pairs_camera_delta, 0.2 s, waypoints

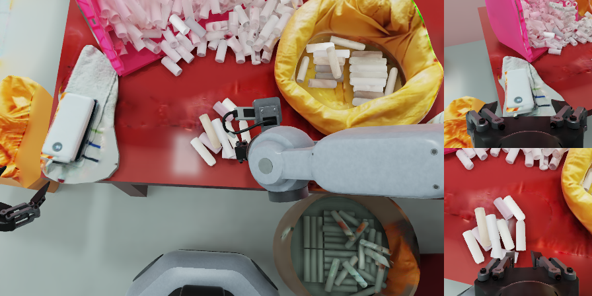R 64 -8 869, -6 -9 99, 98 -17 5, 28. L -373 53 774, 25 -61 75, 95 32 -6, 90. Camera 907, 0 -26 -97

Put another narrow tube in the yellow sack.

R: position x=+1 y=+2 z=-1 rotation rx=-0.2 ry=+0.1 rz=+0.2 grip=-1
